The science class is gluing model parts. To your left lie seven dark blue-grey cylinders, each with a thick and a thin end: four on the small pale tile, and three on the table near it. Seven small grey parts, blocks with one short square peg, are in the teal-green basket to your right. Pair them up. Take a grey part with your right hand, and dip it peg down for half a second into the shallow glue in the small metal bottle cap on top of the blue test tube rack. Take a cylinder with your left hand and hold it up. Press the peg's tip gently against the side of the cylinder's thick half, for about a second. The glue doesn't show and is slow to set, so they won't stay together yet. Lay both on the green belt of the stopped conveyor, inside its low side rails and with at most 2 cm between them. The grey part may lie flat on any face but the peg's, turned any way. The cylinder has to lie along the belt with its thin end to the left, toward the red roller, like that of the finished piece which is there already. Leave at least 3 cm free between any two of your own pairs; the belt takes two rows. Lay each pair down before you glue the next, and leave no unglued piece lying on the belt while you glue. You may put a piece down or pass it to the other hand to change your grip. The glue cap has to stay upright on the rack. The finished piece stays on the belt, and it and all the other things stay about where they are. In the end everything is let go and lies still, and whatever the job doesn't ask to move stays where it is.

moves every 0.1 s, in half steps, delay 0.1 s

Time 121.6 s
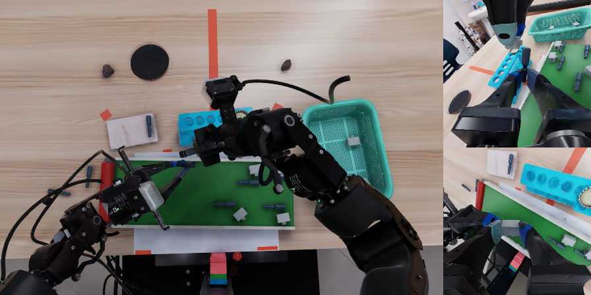C581 R491677281452587506583544534023e555640241 L483682273583522552545531416006e424638207

R506538485499500469490 L445502491491506516494
R508540479499500469490 L444502493491504516494
R507538481499498469490 L445502495491504516494
R506536482500498472490 L450502494492506514494
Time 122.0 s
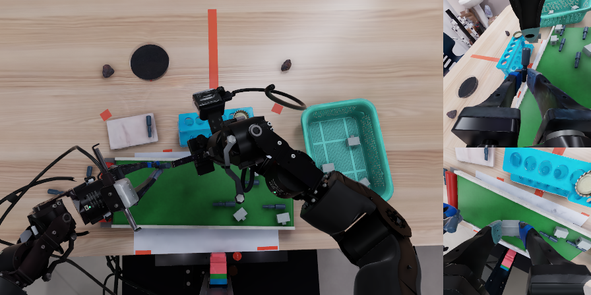C581 R493685277472596504591525534023e551640244 L472682272581533548539530413006e418632207

R504528486500498477490 L457502498493504512494
R503522490499500481490e486494512 L464500502495502509494
R501512498502500489490 L478500501497502505494
R501510503502500492490 L482500499497502505494
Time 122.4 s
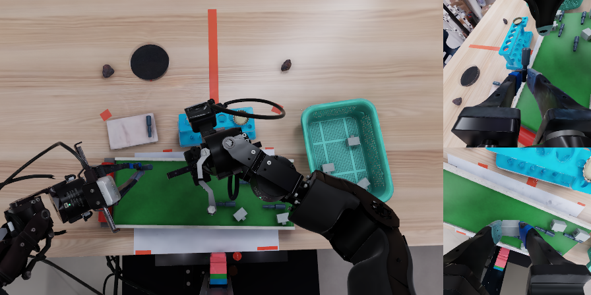C581 R495690274487599503593511535023e548639246 L464682272580541545536529411006e415628208

R500512500502500492490 L482500499497502505494
R497512501501500491490 L478500501497502505494
R497510501501500491490 L483500502497502505494
R499508502502500492490 L484500500499502506494
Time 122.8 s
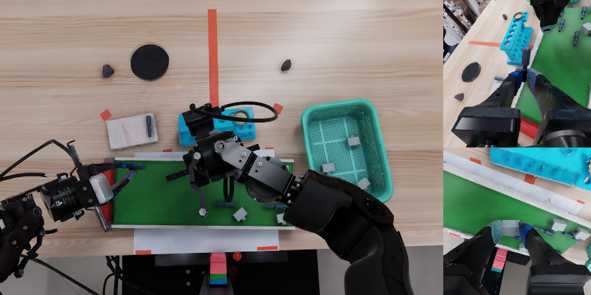C581 R495693273493600502594506535023e546639246 L461682272579543544534528410006e414627208

R499510502502500492490 L484500500499502506494e489482510
R499510502502500492490 L484500500497502505494e488482512
R498504503 L489504498
R498500503e492506493 L496504495
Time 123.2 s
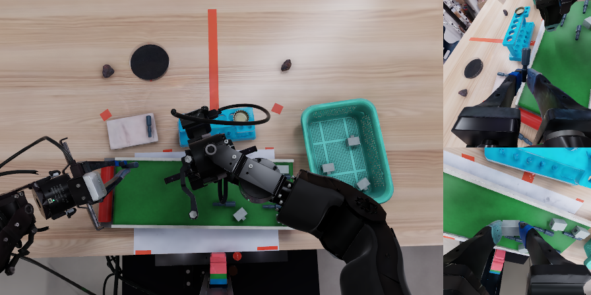C581 R496695272498600502594501535023e544639247 L458682273578546543533529410006e412624210

R497498505e494506494 L501502494
R495500501 L501504494
R495500501 L501504494
R495500501 L501504494
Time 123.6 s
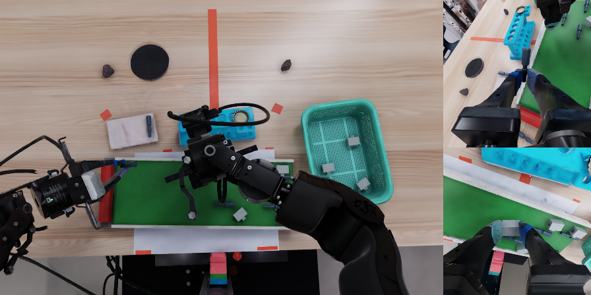C581 R496695273500600503594499535023e544639246 L458682273577546543533529410006e412624210

L500502496
hold
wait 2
R504516498
R506534497
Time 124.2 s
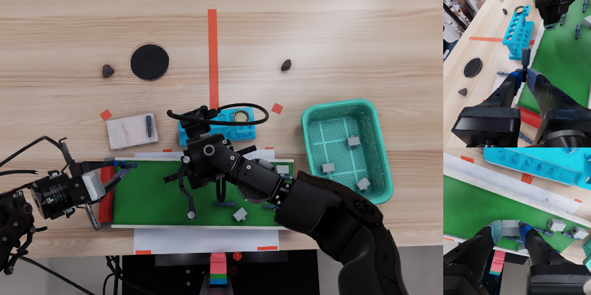C581 R495695273499600503594500535023e543640246 L458682272578547543533528410006e412624210

R506538494
R502530497
R498522499
R501518498
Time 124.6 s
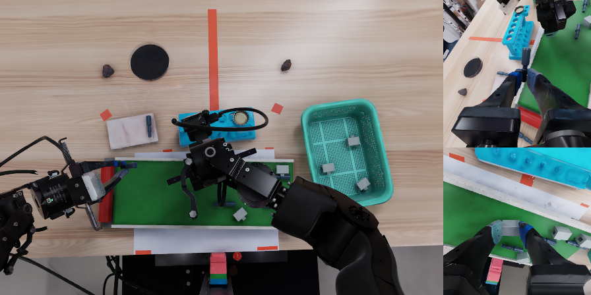C581 R496702273499600504594499535023e542641244 L458682272578547542533528410006e412624210

R501516498
R500514500e494510487
R500510500e494508487 Le495490509
R499506497 Le495490509
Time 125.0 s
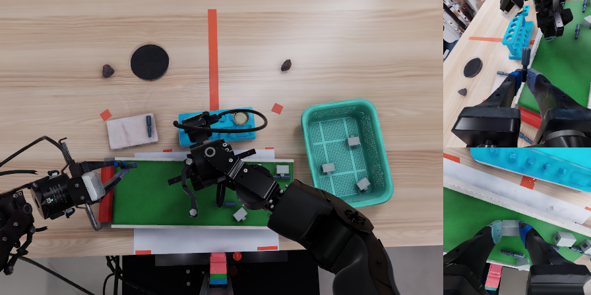C581 R496705273499600504594500535023e541642242 L458682272578547542532527409006e412624210

L500496504
R503502499 L500496504
R503502499500500500514
R503502499500500500514
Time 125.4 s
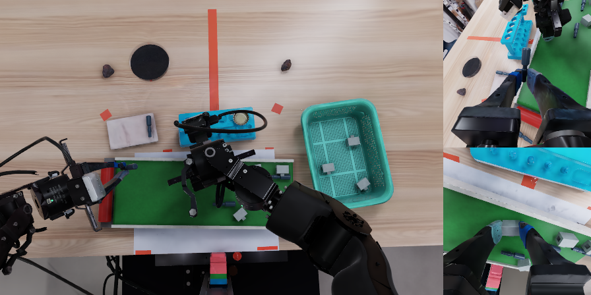C581 R496705273499600503594500535024e541643242 L458682272578547542532528409006e412623211

R501500498500500500511
R502496501
R501482503 L511500497495502509494
R501468503 L523500497490504517494
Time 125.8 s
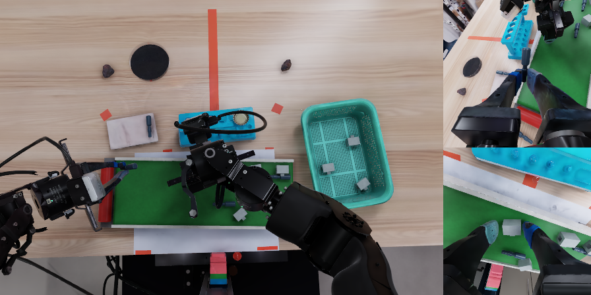C581 R495705272498600503594501535036e541643241 L457683272577549542532528409006e412623211

R517450510511510502500 L535500495489508519494
R530444516518518501500 L534500494492506518494
R524462510513514501500 L523498497494504510494e496492511
R523474509514514504500 L524500495495506509494e498494515
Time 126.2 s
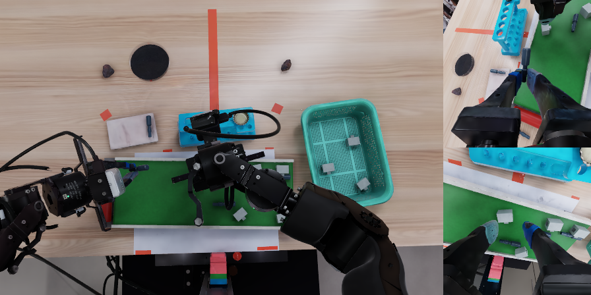C581 R499696273499600509596498528036e546643241 L462684271571561536526525407006e411622212

R528482507514518504500 L516506496495504513494
R533488503512520503500 L521502496494504510494
R518490501510512503500 L518500497496504507494
R516494500507510504505 L518500497497504505494
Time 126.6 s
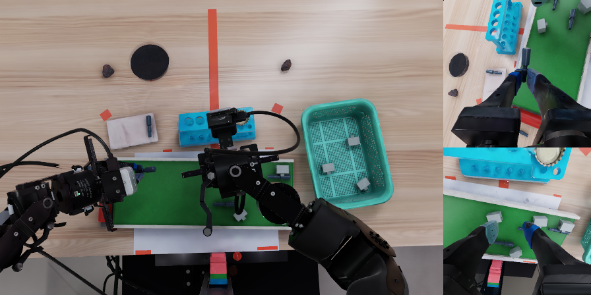C581 R504693275499598519598498518036e549646234 L464685271566568532522523405006e411621214

R519494504507510504505 L515502495495502504494
R520496505508512502500e497512466 L516502496495502504494
R516496505508510502500e491514464 L514502496497504505494e500496516
R510496499505510503500 L515502497497504505494e500494516
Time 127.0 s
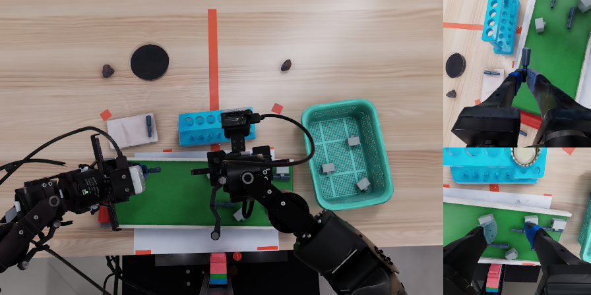C581 R509692276500597524599498510041e550648229 L467685270563572530520521404006e411622215

R508494502507508504500 L510502499497502505494
R510494506507508504500 L510500499498502503494
R508496502503506502500e487508478 L508500498
R504498500e485508482 L508498498
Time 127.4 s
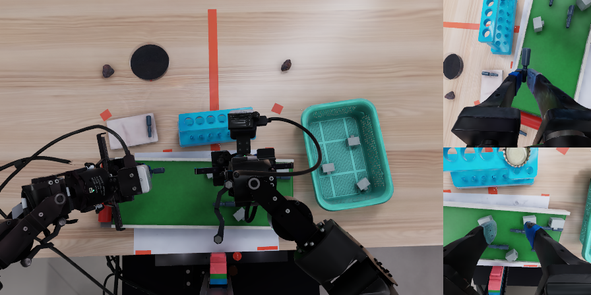C581 R510692277499596528600499506041e549649225 L468686270561574528519521404006e411621217

R495498497 L505500499
R496498500 L504500498
L505500496
hold
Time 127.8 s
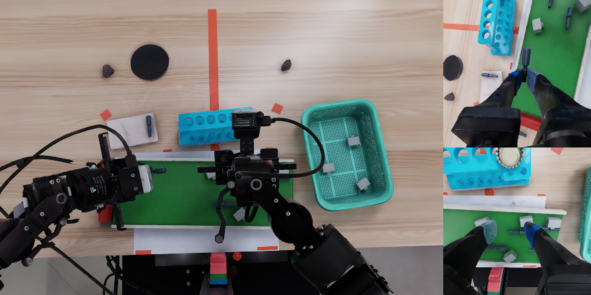C581 R511692277500596528600499504041e548650223 L468686270561574527518520404006e412622217

hold
R519496507509512505500 L511506497495502509494
R541492510518524508500 L522510494490504517494
R558496511520532509500 L535508495490506517494
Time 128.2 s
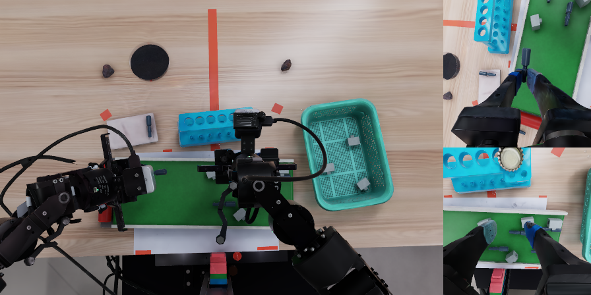C581 R512691278498595532600502500041e548650221 L469687269557578525517518403006e412623218

R559498509517534510500e488506433 L533508496489506519494
R558498511515536514500e472506433 L530510497489506519494
R552500507513536517500 L532510498491506520494e520512542
R555500509510534518500 L530512497491506520494e522508545
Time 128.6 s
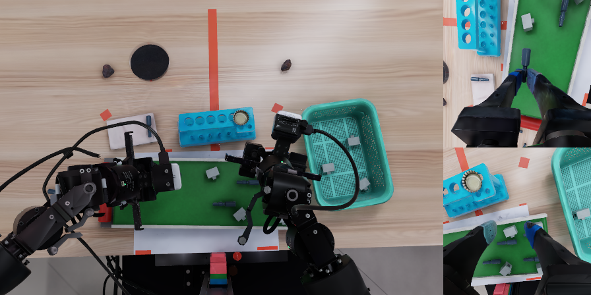C581 R523690280499590544597512478041e548651210 L475690268546587516511512401006e417628223

R556500512509534517500 L526510499491506520494
R557502510504536516500e461502479 L525514501491504520494
R555504509501536519500e455504490 L523518500490504522494
R555506509494538518500 L519522499488504521494
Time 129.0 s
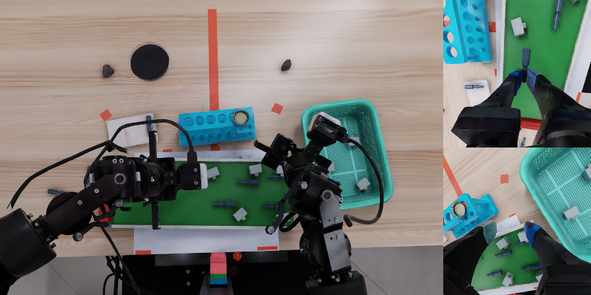C581 R534690283499587549587525457041e545651205 L480692267533594507505506400006e422631231

R557508510491536516500 L515524502488504521494
R552506514490534517500 L505516503495500513494
R555508514486536515500 L502506501
R557508513483534513500e489502547 L495502501
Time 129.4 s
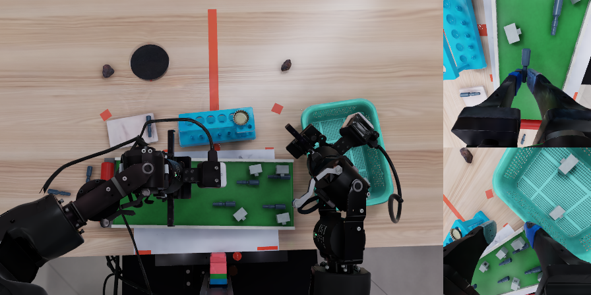C581 R544691284500590543570531436041e542651209 L484695266524597500502500400006e429634236

R557508513481534512500e490500552 L496502500
R555510514481534512500 L496502500
R550512513478532513500 L496504500
R557514513477532507500 L496502500
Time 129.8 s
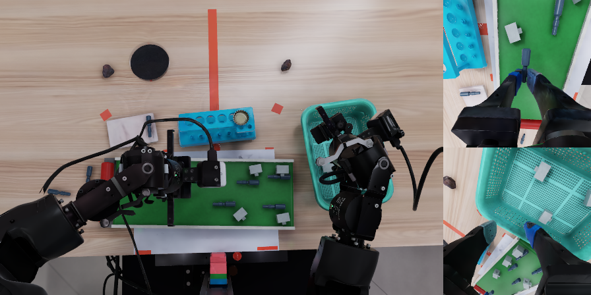C581 R554693286499595531551527418041e541651219 L484695267524597501502500400006e429634236

R555514514477534507500
R546518513474532508500
R540520512477530507500
R523514509485520505500
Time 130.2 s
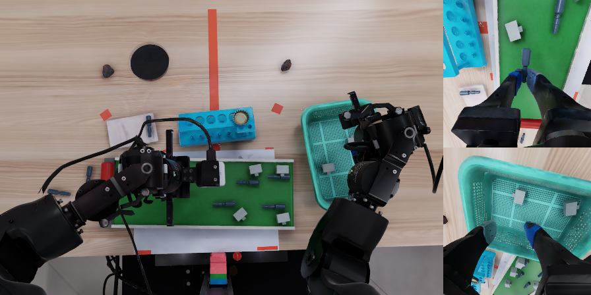C581 R566696288501599514531513406041e540647233 L483696267523597501503500400006e429634236

R511518504488516505500
R511522504486516504500
R510520506486516504500
R506516506489514503500
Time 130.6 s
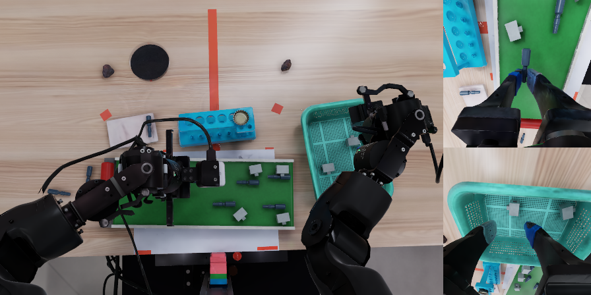C581 R570700289501600504520504402041e539643242 L483696267523597501503500400006e429634236

R500510504494508503500
R495512501
R500514500
R501516498e495490513
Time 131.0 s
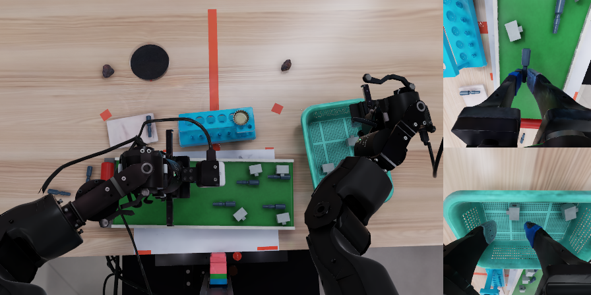C581 R570703290500600500516500401041e539639247 L483696267523597501503500400006e429634236

R502514501e494488515
R500508504
R494504503
hold
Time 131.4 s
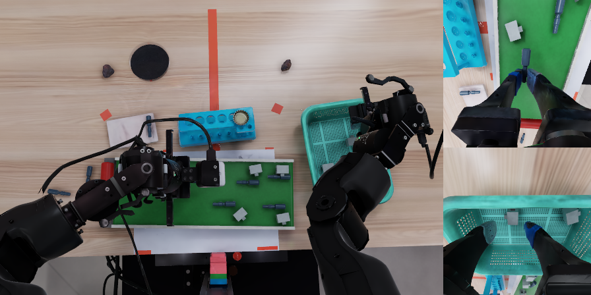C581 R570705289500600500515500401041e539638248 L483696267523597501503500400006e429634236

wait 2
R499504502 L503516499500502500494
R498510503 L505532499
R499514502 L503538495
R499516502 L502532492
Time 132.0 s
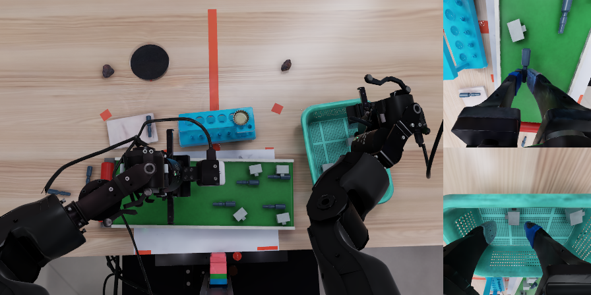C581 R569706290500600500516500401041e539638249 L483699267523597502503501400006e430635236

R507514500 L500526496
R504514500 L501522494
R504512500500502500493e503490511 L501518494
R503512499500500500493e503490511 L502516497
